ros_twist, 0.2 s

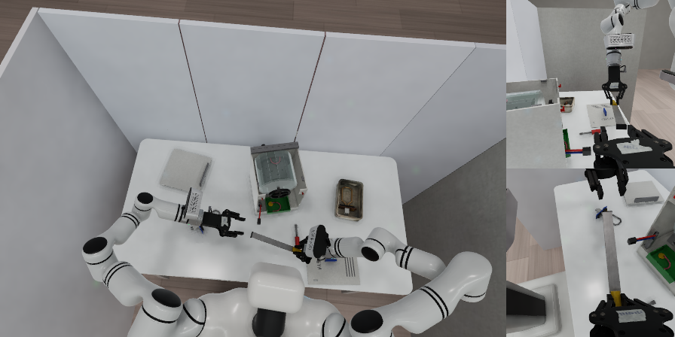R 233 -119 164, 5 51 -86, 98 -18 -5, 15. L 285 90 224, -1 -93 -36, -100 0 3, 42. Camera 34 44 1269, 41 2 -91, 9 -100 2

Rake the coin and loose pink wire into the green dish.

right_twist: {linear: {x: 0.008, y: 0.001, z: 0.013}, angular: {x: 0.05, y: -0.05, z: 0.07}}
right_gripper: {position: 0.000}
left_twist: {linear: {x: -0.070, y: -0.135, z: 0.008}, angular: {x: -0.13, y: -0.07, z: -0.35}}
left_gripper: {position: 0.044}
